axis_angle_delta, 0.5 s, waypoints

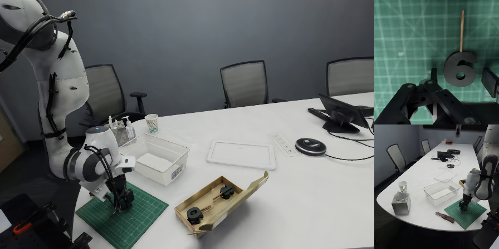R 409 33 18, 0 0 -100, 4 100 0, 62. Camera 125 -531 631, 72 52 -46, 55 -83 -9

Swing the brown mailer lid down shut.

position: -0.1 0.0 0.2; rotation: 0.61 0.72 0.34 0.4; gripper: 6.2
